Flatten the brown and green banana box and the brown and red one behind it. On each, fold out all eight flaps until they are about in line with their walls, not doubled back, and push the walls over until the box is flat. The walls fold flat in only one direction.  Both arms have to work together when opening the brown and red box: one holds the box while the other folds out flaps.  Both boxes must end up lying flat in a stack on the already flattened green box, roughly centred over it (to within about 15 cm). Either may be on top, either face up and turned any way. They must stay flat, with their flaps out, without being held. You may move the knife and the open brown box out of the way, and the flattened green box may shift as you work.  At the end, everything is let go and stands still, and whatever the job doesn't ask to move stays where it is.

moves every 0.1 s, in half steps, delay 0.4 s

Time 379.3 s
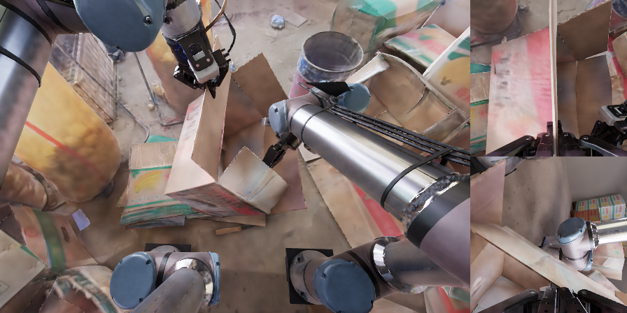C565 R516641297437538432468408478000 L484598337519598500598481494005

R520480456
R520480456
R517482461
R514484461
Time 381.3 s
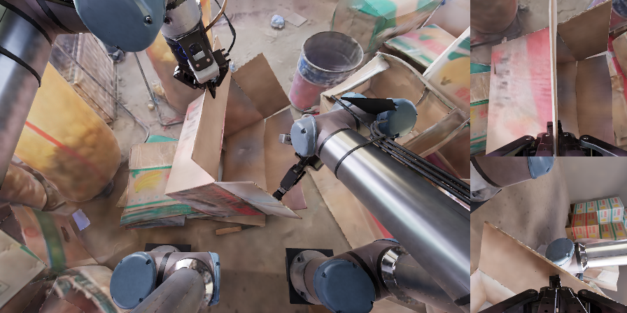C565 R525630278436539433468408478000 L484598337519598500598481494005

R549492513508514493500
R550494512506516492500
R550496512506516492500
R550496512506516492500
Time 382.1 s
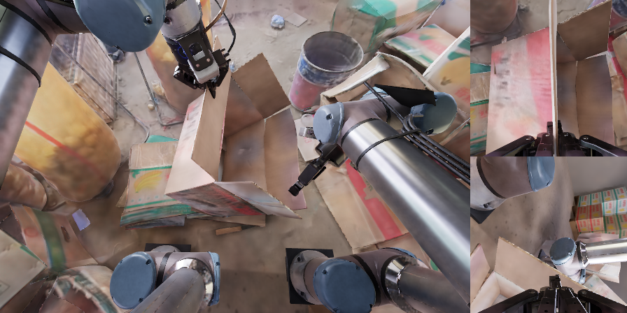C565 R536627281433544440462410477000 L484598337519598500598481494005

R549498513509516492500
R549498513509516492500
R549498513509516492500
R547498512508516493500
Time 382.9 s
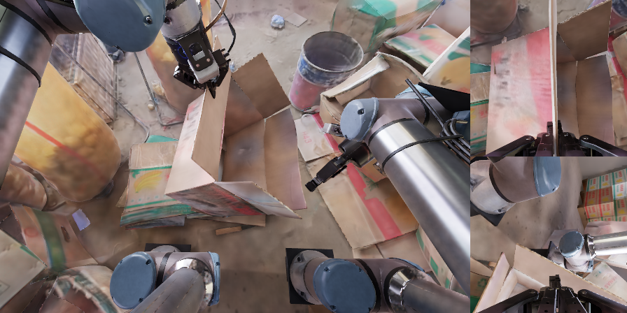C565 R547626284429551452454414477000 L484598337519598500598481494005

R550496512509516492500
R550498512509516492500
R547498512508516493500
R547498512508516493500
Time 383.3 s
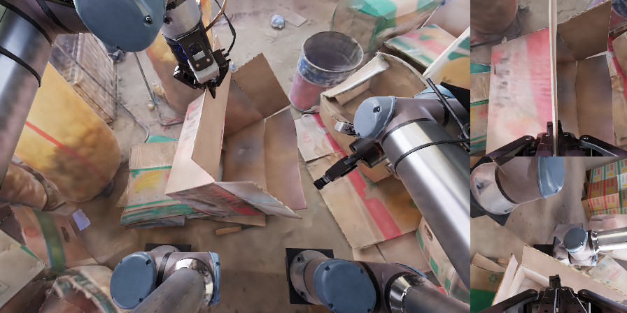C565 R553626285427554458450416478000 L484598337519598500598481494005

R549498513508516493500
R550496512508516491500
R550496512508516491500
R550496512508516491500
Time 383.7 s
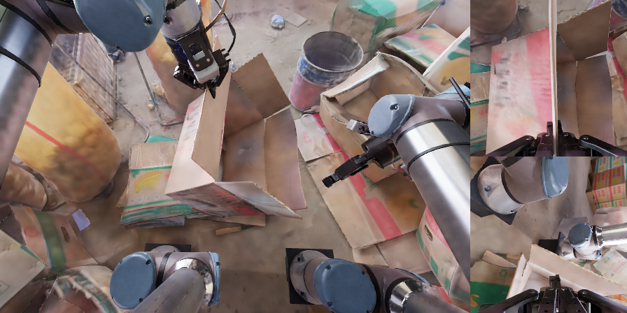C565 R558626287426557465447418479000 L484598337519598500598481494005

R550498512508516491500
R547498512508516493500
R547498512508516493500
R549498513508516493500
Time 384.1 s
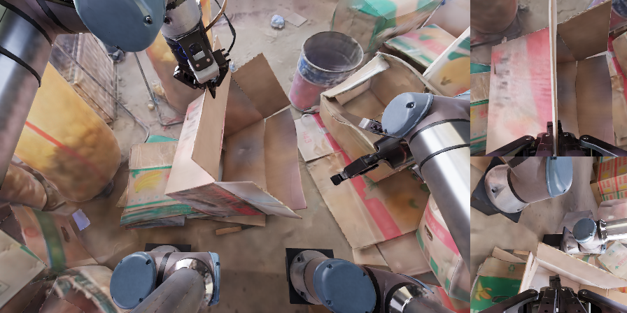C565 R564625288426561471443421480000 L484598337519598500598481494005

R550496512509516492500
R550496512508516491500
R550496512508516491500
R550496512508516491500
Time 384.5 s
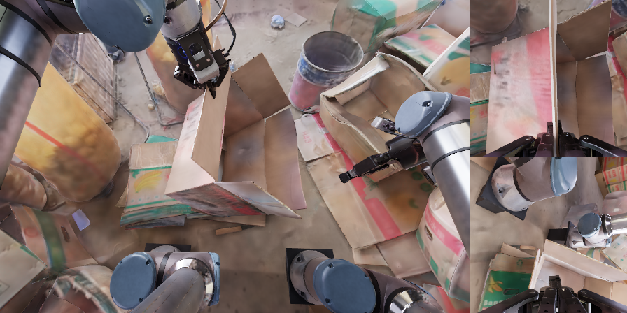C565 R570625290426563478439423481000 L484598337519598500598481494005

R549498510508516493500
R550498512508516493500
R550498512508516493500
R550498512506516492500
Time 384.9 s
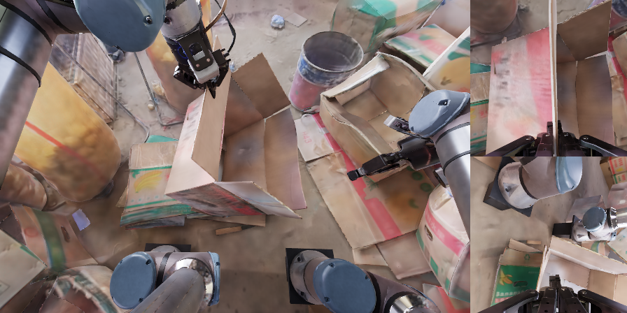C565 R575624291427567485436425483000 L484598337519598500598481494005

R550498512508516491500
R550498512508516491500
R550498512508516491500
R550496512508516493500
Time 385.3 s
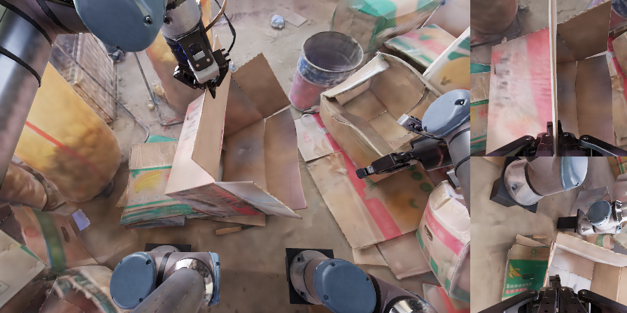C565 R581624293428569491433428485000 L484598337519598500598481494005

R550496512508516493500
R550496512508516493500
R550498512506516492500
R550498512506516492500
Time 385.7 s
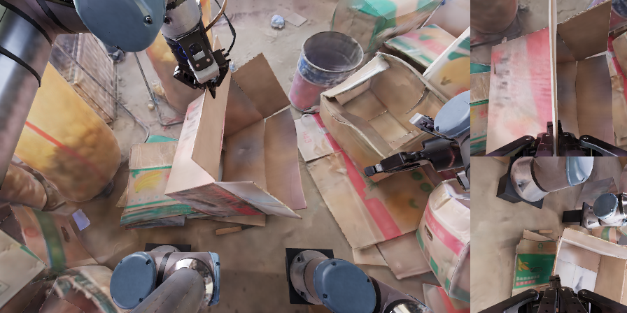C565 R587624294430571498429430487000 L484598337519598500598481494005

R550498512508516491500
R550498512508516491500
R549496510508516493500
R549496510508516493500
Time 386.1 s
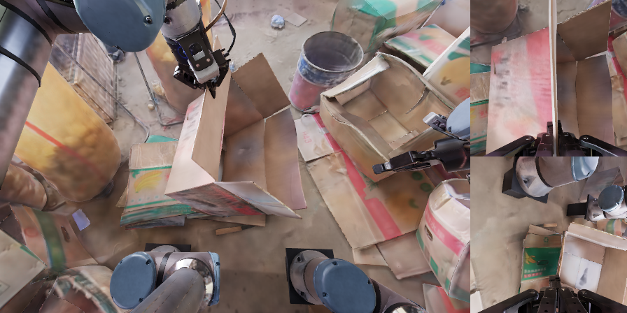C565 R593623296432573505427432490000 L484598337519598500598481494005

R550496512508516493500
R550496512508516493500
R552498513506516492500
R550498512506516492500
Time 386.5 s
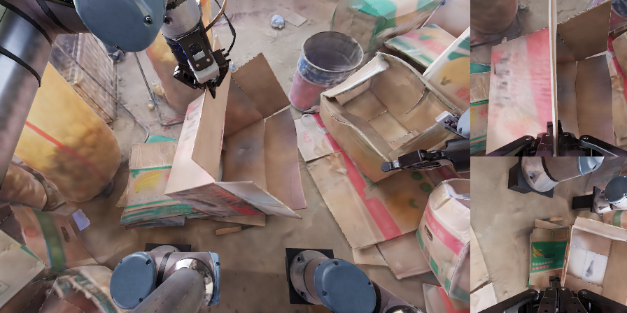C565 R598623297435575511424435492000 L484598337519598500598481494005

R549498513506516492500
R546498510506514492500
R539498508506512495500
R535498507506512495500
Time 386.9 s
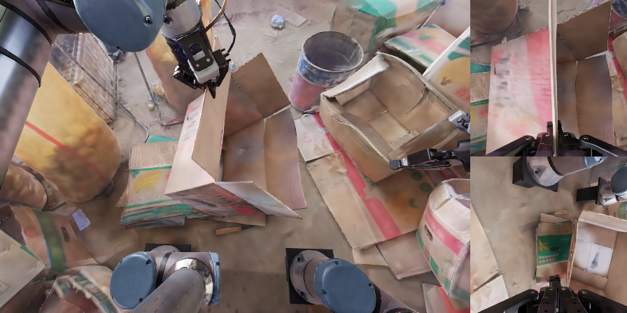C565 R604623299438576517422437495000 L484598337519598500598481494005

R532498506506510495500
R531498508505510496500
R529498506505510496500
R528498505503510495500
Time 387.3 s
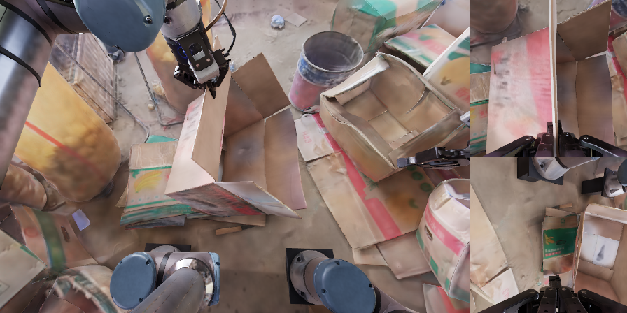C565 R609622300441577523420440498000 L484598337519598500598481494005

R527498506503508495500
R524498506503508495500
R522498504503508497500
R520498504503506497500
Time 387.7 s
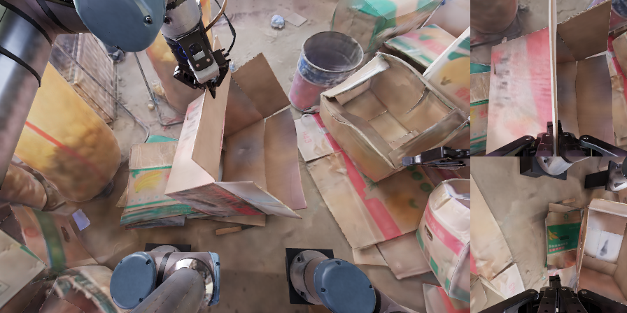C565 R612622301443578526419441500000 L484598337519598500598481494005

R518500503503506497500
R517498504503506497500
R515500502503506497500
R514500501
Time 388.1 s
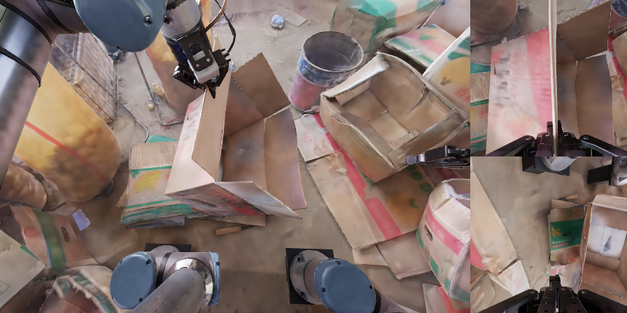C565 R615622302445578529418442502000 L484598337519598500598481494005

R513500502
R511500501
R511500501502504499500
R511500501
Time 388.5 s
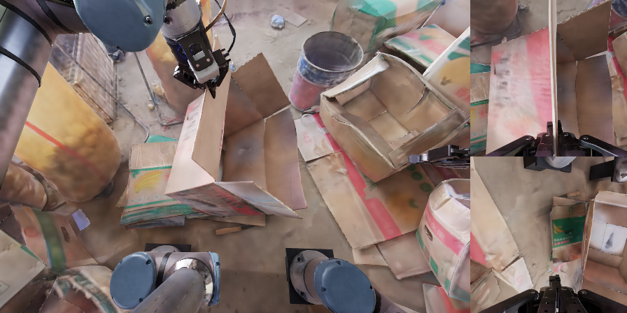C565 R617621302446578531418443503000 L484598337519598500598481494005

R510500502
R510500502
R510500502500504497500
R510500502
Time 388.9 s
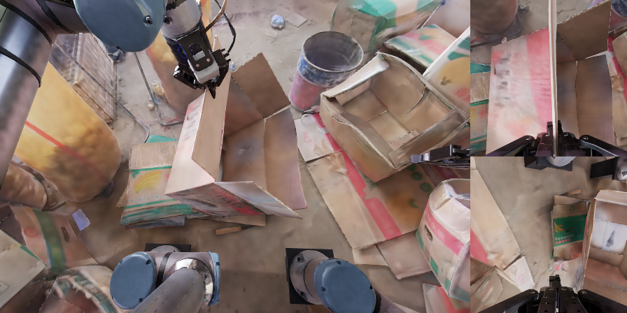C565 R618622303447578532418443503000 L484598337519598500598481494005

R511500501
R511500501500504497500
R510500499
R507500499
